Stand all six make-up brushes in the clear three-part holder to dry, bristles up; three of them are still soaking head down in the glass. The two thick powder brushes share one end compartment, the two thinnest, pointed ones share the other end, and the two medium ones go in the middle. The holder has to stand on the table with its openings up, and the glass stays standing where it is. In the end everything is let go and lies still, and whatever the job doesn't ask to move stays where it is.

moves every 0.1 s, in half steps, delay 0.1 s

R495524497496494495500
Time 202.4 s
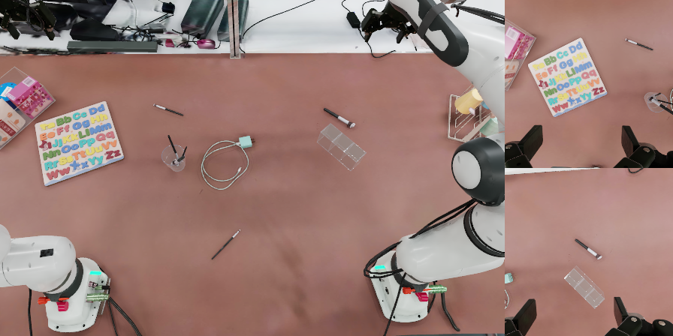C565 R596687434496600508600504499089e622637314 L362673421499600498600500497089e364633307

R489546494491490491500
R484572492485482485500
R482588491482478482500
R482590491481476481500
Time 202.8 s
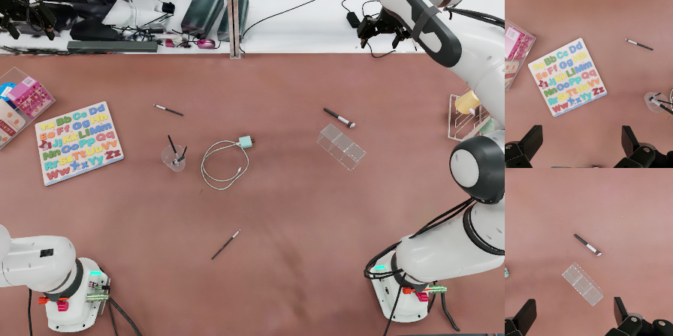C565 R595694433499600504600501503089e621638316 L362673421499600498600500497089e364633307

R482590491481476481500
R485586490481476481500
R488582489481476481500
R486582488481476481500
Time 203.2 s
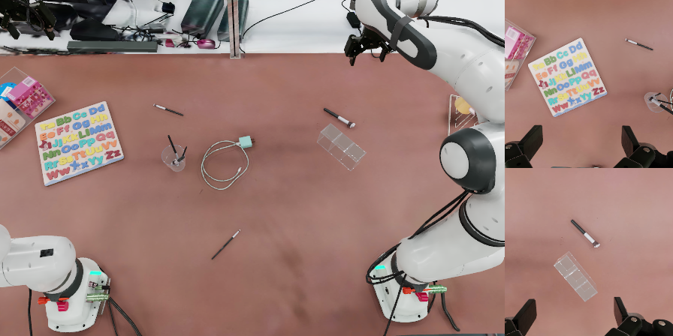C565 R591710431508599492599493516089e619641324 L362673421499600498600500497089e364633307

R486582488478474482500
R485580490480476483500
R486582493477476483500
R484580496477476483500
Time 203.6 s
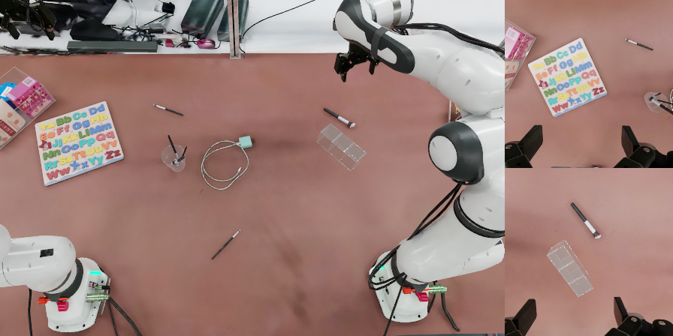C565 R588723428516597483596489526089e616644329 L362673421499600498600500497089e364633307

R485576499478476486500
R483576502478476486500
R482578504476476485500
R482576504475476487500
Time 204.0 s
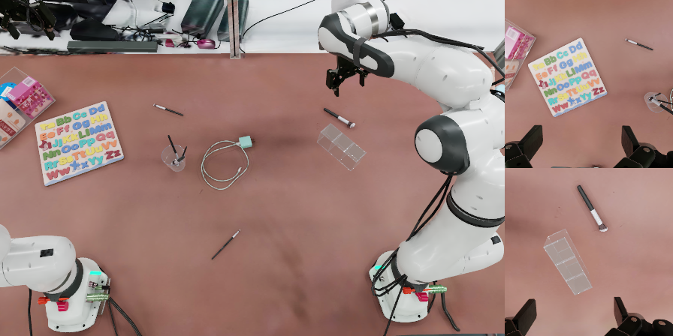C565 R586738425525593473591487539089e612651338 L362673421499600498600500497089e364633307

R479578505475476487500
R479580505474476489500
R481576506474478489500
R481578506474478489500
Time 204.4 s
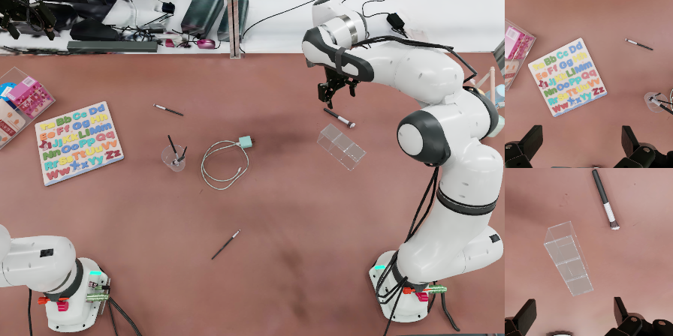C565 R582752423533587463586489550089e607660347 L362673421499600498600500497089e364633307

R480578508474478489500
R478578507475478491500
R478572507475480491500
R482562509479482493500
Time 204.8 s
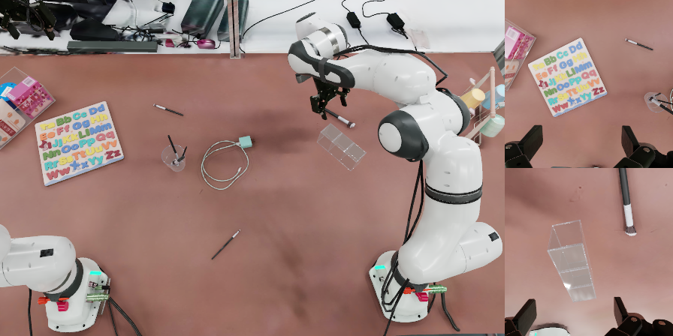C565 R580764422539581456581492558089e602671354 L362673421499600498600500497089e364633307

R485550512483486493500
R488538514485488494500
R491526513488490496500
R494512515493490496500
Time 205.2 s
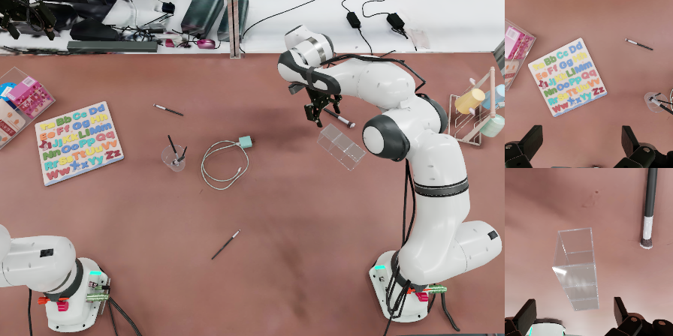C565 R578774421544575450577497564089e598683359 L362673421499600498600500497089e364633307

R495508513495492497500
R496504512495492497500
R497506510495492497500
R497510510495492497500
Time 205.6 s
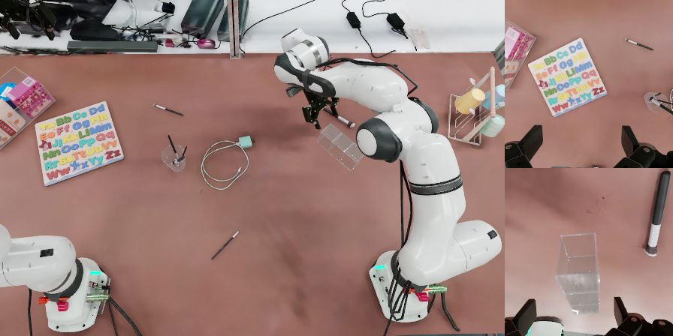C565 R577776421545573449576499565089e596689361 L362673421499600498600500497089e364633307

R497512510496492495500
R499512511496492495500
R499506511496492495500
R501500512497494496500
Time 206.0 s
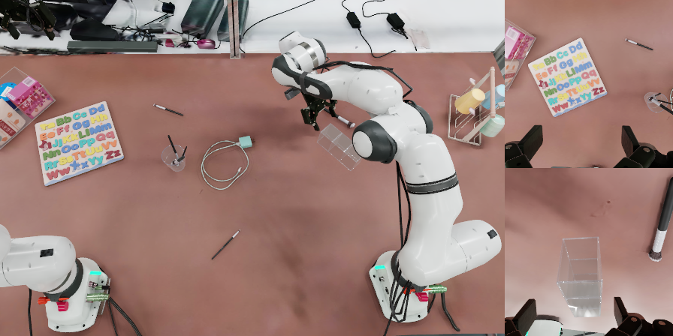C565 R576779420546571447575501566089e595693361 L362673421499600498600500497089e364633307

R502494513499494497500
R502492513
R503490511
R504490509
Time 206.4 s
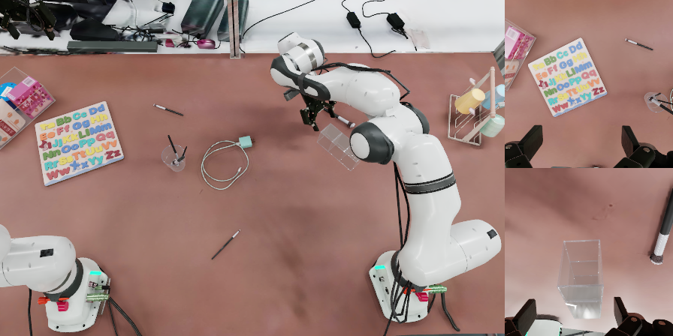C565 R576779421547571447574501567089e594695362 L362673421499600498600500497089e364633307

R503494508
R502498505
hold
hold
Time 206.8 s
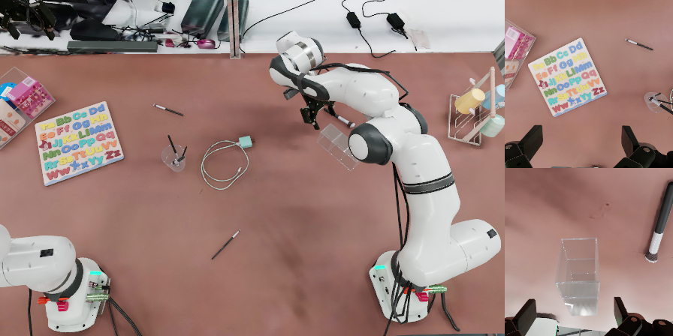C565 R576778422548571448573500568089e593696362 L362673421499600498600500497089e364633307

hold
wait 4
R506516492
R512532486
R512532486
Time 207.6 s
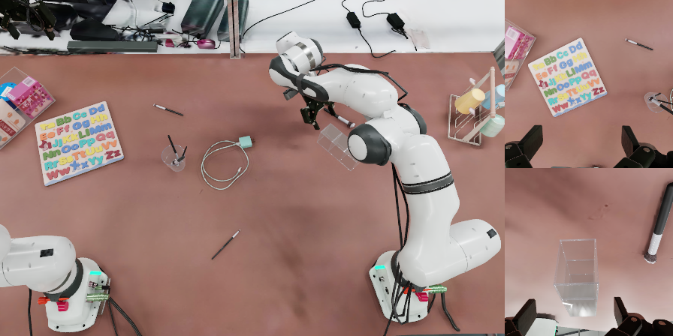C565 R576779422549570448573500569089e593696362 L362673421499600498600500497089e364633307

R516540482
R517538480
R519536481
R519530481
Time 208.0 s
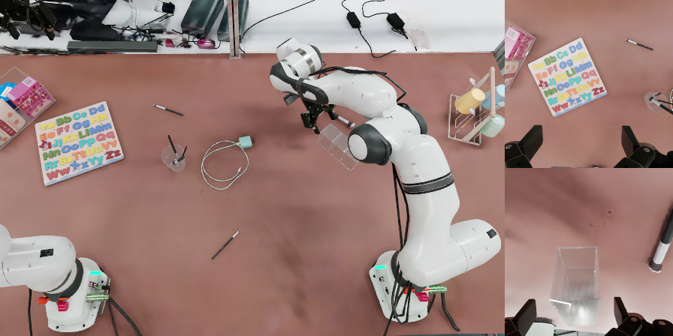C565 R578786420549570448572501569089e594696362 L362673421499600498600500497089e364633307

R516518482
R514510482
R512508481
R509506482
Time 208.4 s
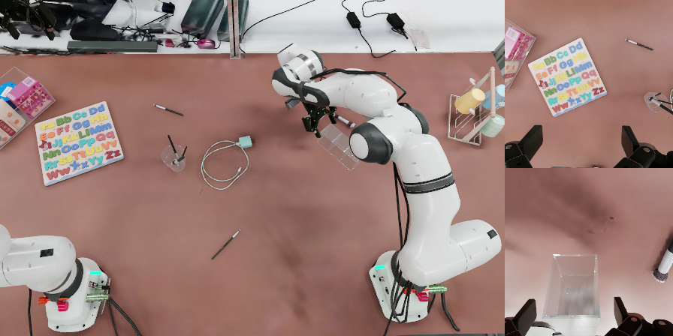C565 R579790419549570448572501570089e595696362 L362673421499600498600500497089e364633307

R510508481
R512510481504504500500
R511506483504504500500
R510500485504504500500
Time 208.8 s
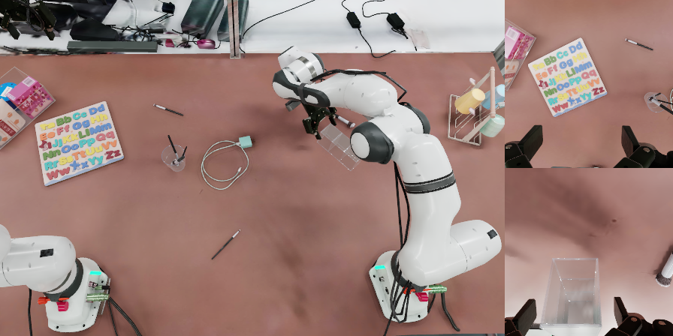C565 R580792419549570448571501570089e595695362 L362673421499600498600500497089e364633307

R507494486504504500500
R505492487504504500500
R505492487504504500500
R505494487504506500500
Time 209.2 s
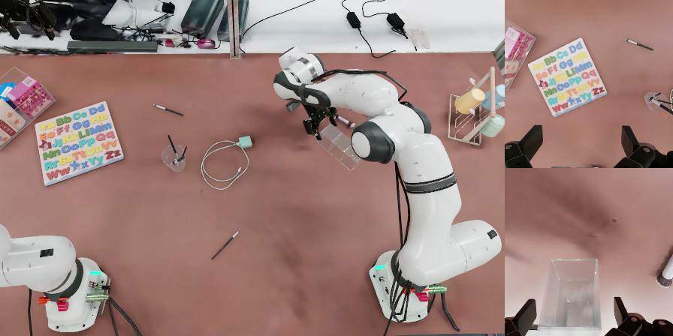C565 R580792419549571449572501570089e596694362 L362673421499600498600500497089e364633307

R507496483
R507500479
R504508475
R500514478
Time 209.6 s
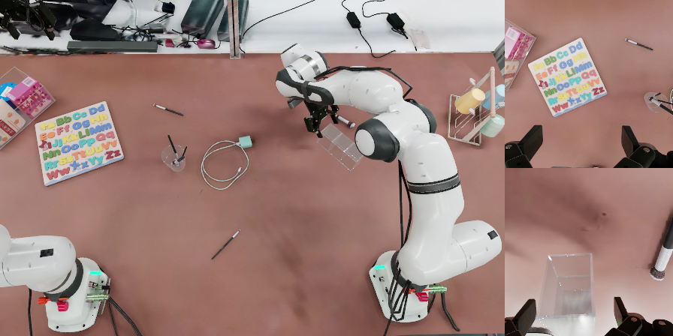C565 R581789419548572450573499568089e597691362 L362673421499600498600500497089e364633307

R499514484
R497510494
R496504500
R495500504
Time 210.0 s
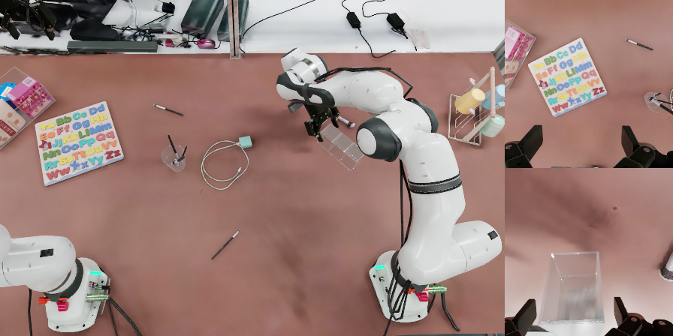C565 R581791416549571449573500568089e597690361 L362673421499600498600500497089e364633307

R495500504
R495500504
R495500504
R495500504
R495500504
R496502503
hold
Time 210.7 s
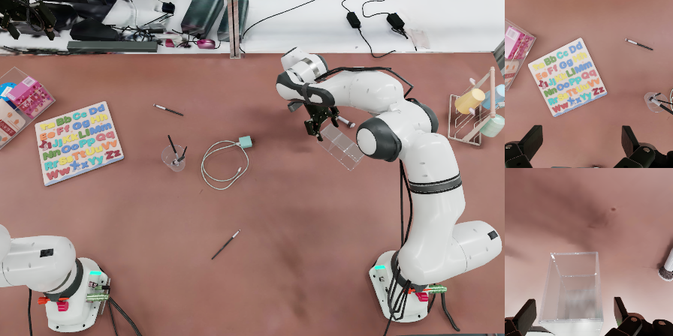C565 R581791417548571449573499568089e597690361 L362673421499600498600500497089e364633307

R498504499
R499504497
R499504497
R499504497
hold
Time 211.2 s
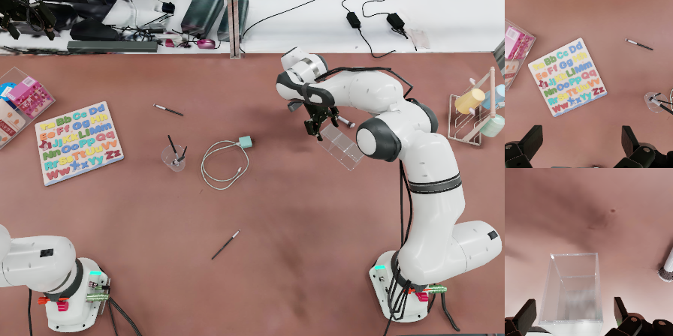C565 R581791417548571449573500568089e597690361 L362673421499600498600500497089e364633307

hold
hold
hold
hold
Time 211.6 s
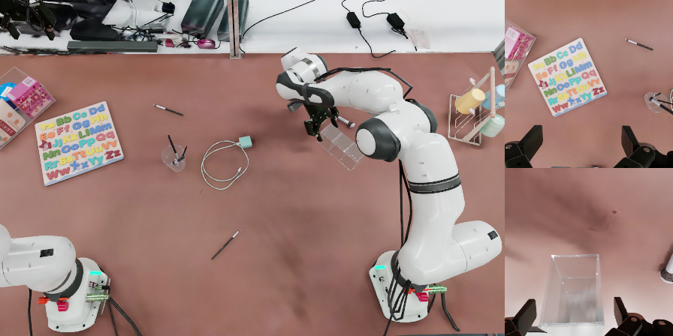C565 R581791417548571448573500568089e597691362 L362673421499600498600500497089e364633307

hold
hold
R500498500500498500460
R500498500500498500460
R500498500500498500460
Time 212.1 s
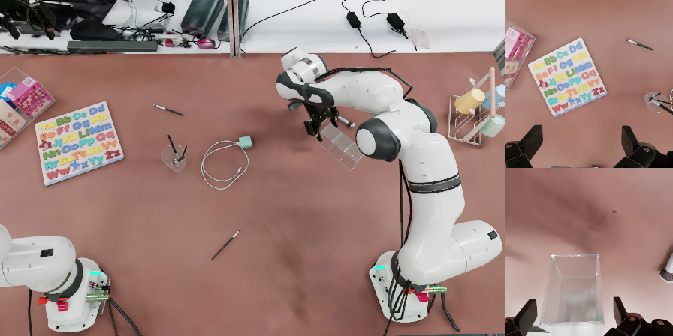C565 R581791417548571448573500568070e597691362 L362673421499600498600500497089e364633307

R500498500500498500460
R500500500498498499460
R500500500498498499460
R500500500500498500460
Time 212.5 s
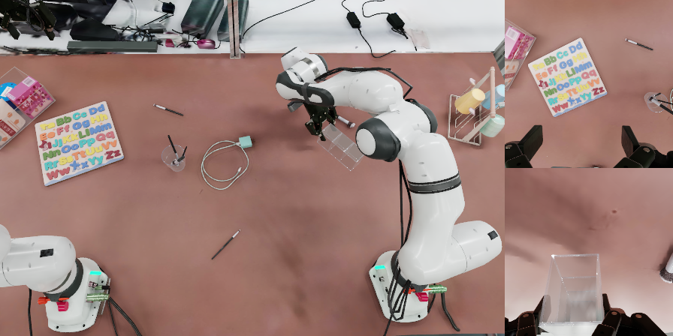C565 R581791417548571448573500568061e597691362 L362673421499600498600500497089e364633307

hold
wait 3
R503476499504500505490
R505452498506498510490
R511432492515498524490
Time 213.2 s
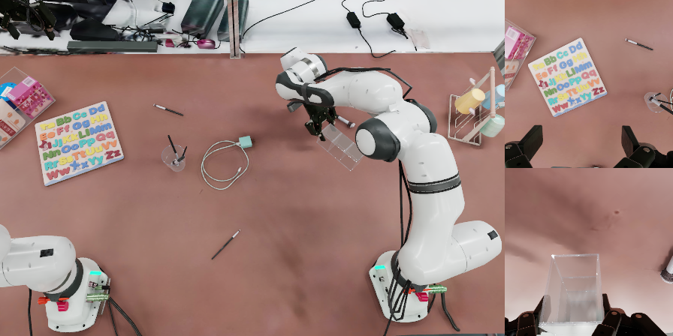C565 R580791417548571449573501569061e597689361 L362673421499600498600500497089e364633307

R518414482522496536490
R527406469524496544490
R538402454526496545490
R541412445526496545490
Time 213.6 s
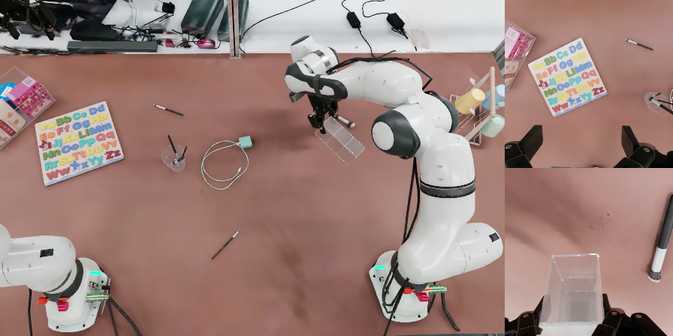C565 R580781421533585460570507572061e605672354 L362673421499600498600500497089e364633307

R539426439529496544490
R535440437529494544490
R533450441530494543490
R533454443532494542490
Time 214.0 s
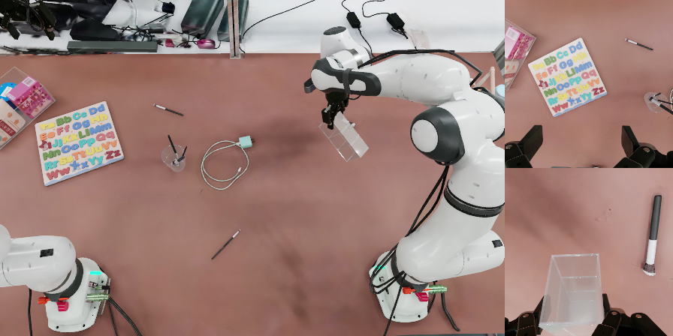C565 R583771418512596473565514575061e616652340 L362673421499600498600500497089e364633307

R532458447532494542490
R532458449535494541490
R532460451536494539490
R533462454537496537490
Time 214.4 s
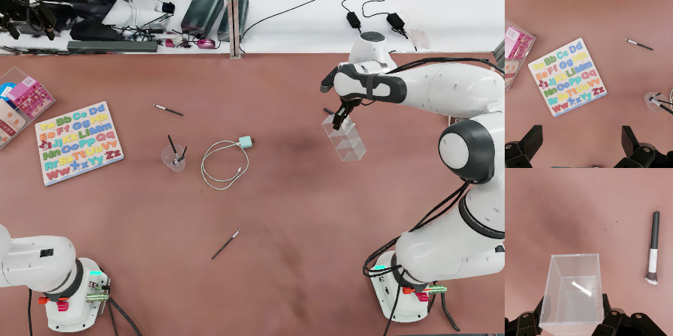C565 R585766415488599488558517580061e621641324 L362673421499600498600500497089e364633307

R533466454537496537490
R534470457538496536490
R537474461539496534490
R538480461540498532490
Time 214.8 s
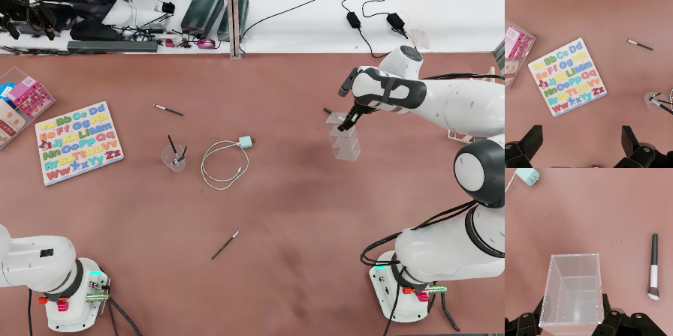C565 R586762411465594504550516585061e622636311 L362673421499600498600500497089e364633307

R539484464540498532490
R541490465539500529490
R540496467539500529490
R537506468537500529490
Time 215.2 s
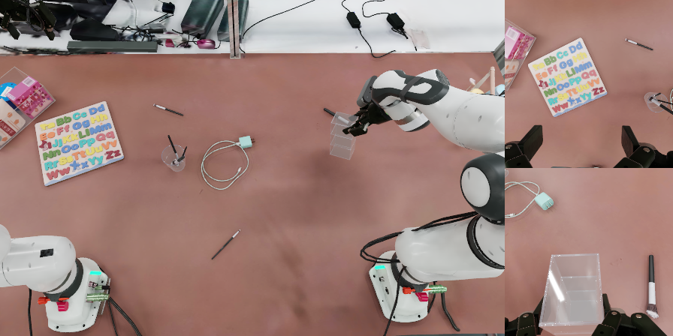C565 R589760409448584518546510588061e623634304 L362673421499600498600500497089e364633307

R532514469534500525490
R522512471523500517490
R513512475513502509490
R506512480505502503490
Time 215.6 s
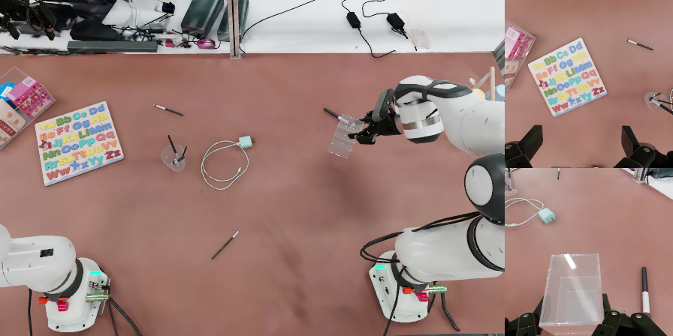C565 R593763407437571530544501590061e624634303 L362673421499600498600500497089e364633307

R501514485
R501520485
R503524486502504501490
R507528488
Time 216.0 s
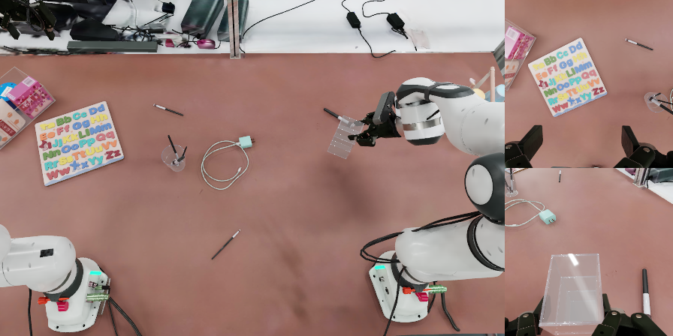C565 R592764406436570531543500590061e624634303 L362673421499600498600500497089e364633307

R509526487
R508520489
R510514489
R509510491
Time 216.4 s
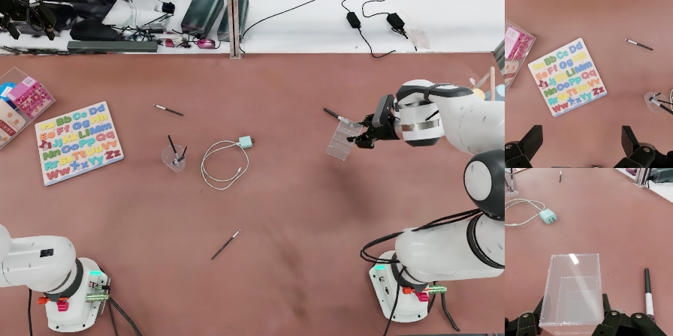C565 R592766406435570531543500590061e625634305 L362673421499600498600500497089e364633307

R509510491
R509510491
R509510491
R506508492
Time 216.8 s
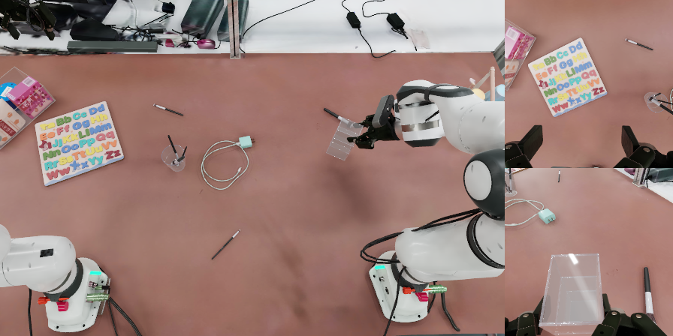C565 R593767406436570532545500590061e625634305 L362673421499600498600500497089e364633307

R503504495
R502502496
R503502495
R503502495
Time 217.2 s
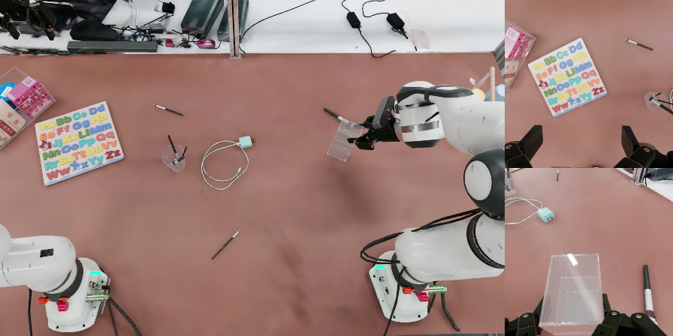C565 R593767405436570532545500589061e625634305 L362673421499600498600500497089e364633307

R503502495
R503502495
R503502495
R503502495
R503502495
R503502495
R503502495498500499528
R503502495498500499528
R502502496498500499528
R498498499499498502520
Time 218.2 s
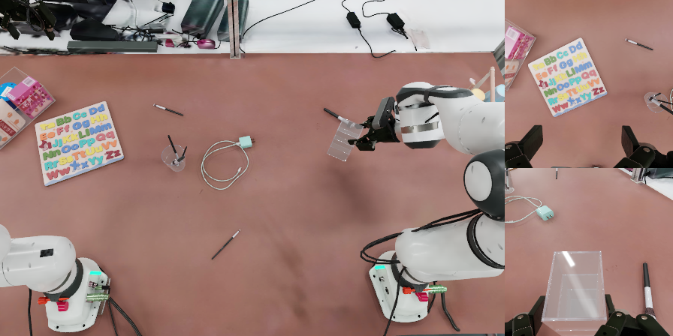C565 R594768404437571532546500589075e625634305 L362673421499600498600500497089e364633307

R494490508498498499507
R493486512498498495500
R492486511491498482500
R492486511484500471500
